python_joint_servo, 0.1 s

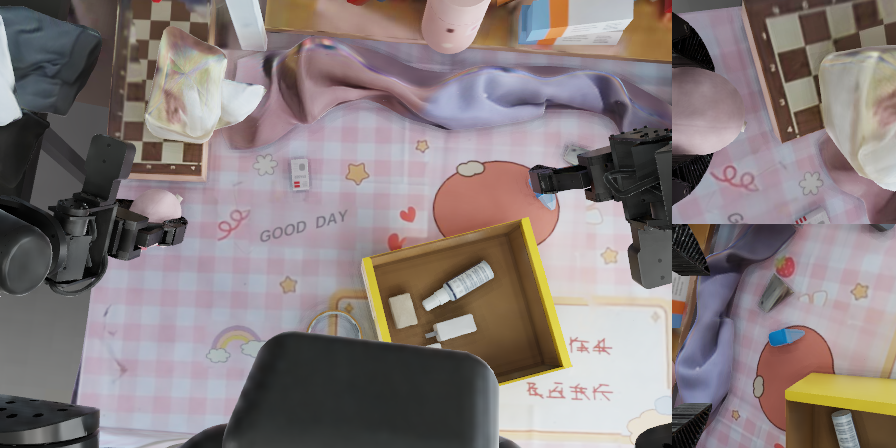R joints -40 -70 55 -113 73 -55 41, 383 -288 202, 30 9 -95, -30 95 -1, 105. L joints -15 68 -55 -106 80 33 17, 312 288 60, 29 -23 -93, -30 -94 14, 66. Camera 118 18 1263, 16 1 -99, 4 -100 0
right.servo_j([-0.705, -1.218, 0.965, -1.980, 1.276, -0.960, 0.713])
right.gripper.move(0.105)
left.servo_j([-0.258, 1.192, -0.952, -1.850, 1.394, 0.578, 0.299])
left.gripper.move(0.066)

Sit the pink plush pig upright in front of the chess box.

left.servo_j([-0.250, 1.174, -0.964, -1.816, 1.369, 0.563, 0.279])
left.gripper.move(0.055)
